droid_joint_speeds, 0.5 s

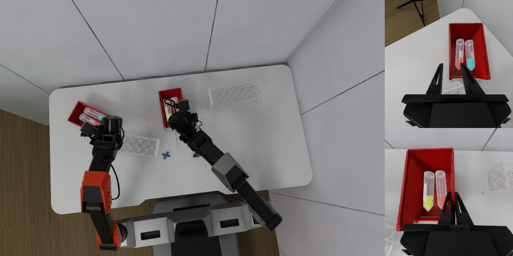R joints 37 145 -125 31 -25 27, 500 -31 84, 73 3 -68, 5 -100 1, 6. L joints -11 125 -92 34 46 -58, 452 359 95, 41 67 -62, 85 -53 -1, 38. Camera 223 -9 1245, 17 -4 -98, -12 -99 2

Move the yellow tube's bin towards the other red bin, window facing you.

[0.02, 0.03, 0.12, -0.15, 0.01, -0.02, 1.00, 0.00, 0.00, 0.00, 0.00, 0.00, 0.00, 0.63]
